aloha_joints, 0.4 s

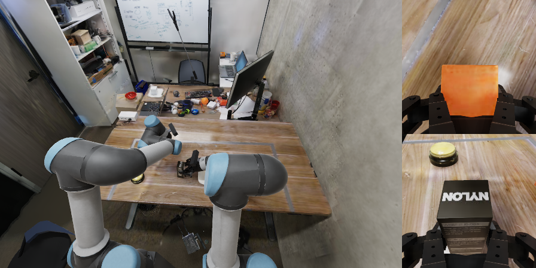R joints -178 -62 127 -168 -36 -74, 482 101 80, 11 81 -57, 99 -13 0, 38. L joints -193 -63 103 -144 -105 47, 644 176 88, 15 -30 -94, -88 -48 1, 42. Camera -49 -33 979, 68 3 -74, 5 -100 1
[-3.364, -1.092, 1.802, -2.508, -1.831, 0.812, 0.49, -3.099, -1.084, 2.220, -2.936, -0.631, -1.290, 0.44]

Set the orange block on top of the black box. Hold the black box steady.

[-3.363, -1.108, 1.794, -2.495, -1.831, 0.812, 0.02, -3.099, -1.084, 2.220, -2.936, -0.631, -1.290, 0.00]
